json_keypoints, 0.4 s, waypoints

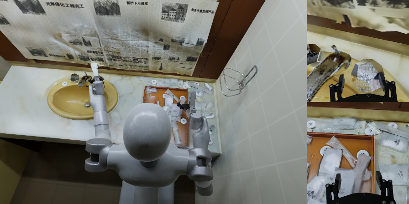R 458 -212 118, 78 14 -61, 15 -99 -2, 71. L 618 478 88, 67 42 -60, 42 -89 -16, 71. Camera -127 -16 1193, 47 2 -88, 9 -100 2
{"right": {"points": [363.7, -228.6, 191.1, 450.6, -167.5, 119.3, 464.5, -257.0, 117.1]}, "left": {"points": [537.4, 426.6, 160.9, 637.3, 437.0, 81.1, 599.4, 518.0, 95.5]}}

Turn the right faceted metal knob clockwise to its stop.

{"left": {"points": [517.3, 428.7, 171.5, 615.9, 441.3, 90.4, 576.9, 521.6, 106.1]}}
